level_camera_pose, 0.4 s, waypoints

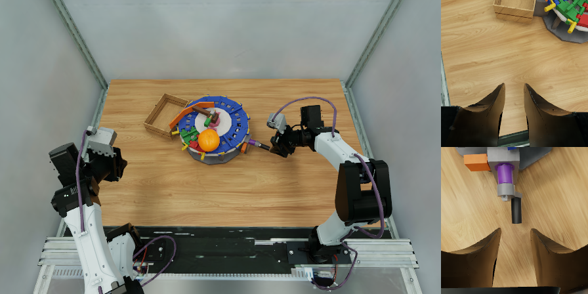R 187 856 500, -67 66 35, 42 -5 91, 42. L -325 723 372, 20 54 82, 97 1 -25, 26. Camera 941, -2 86 50, 100 2 0
R547714375433566535542495591042 L419681343520554582597501475026

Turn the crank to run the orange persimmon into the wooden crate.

R548720374430565530539500592042 L419681343520554582597501476027
